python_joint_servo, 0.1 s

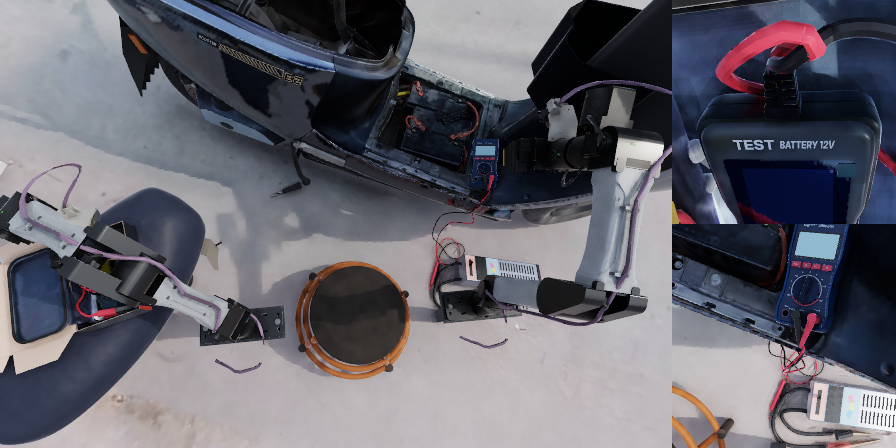R joints -14 77 97 -84 -6 -12, 272 -357 273, 46 0 -89, 0 -100 0, 94. L joints 59 115 95 -74 -4 52, 176 631 64, -10 -2 -99, 13 -99 1, 83. Camera -84 137 953, 32 -8 -94, -9 -99 6
right.servo_j([-0.238, 1.341, 1.696, -1.462, -0.107, -0.207])
right.gripper.move(0.094)
left.servo_j([1.026, 2.003, 1.665, -1.299, -0.078, 0.903])
left.gripper.move(0.083)

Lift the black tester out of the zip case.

left.servo_j([1.021, 2.002, 1.643, -1.278, -0.082, 0.897])
left.gripper.move(0.082)
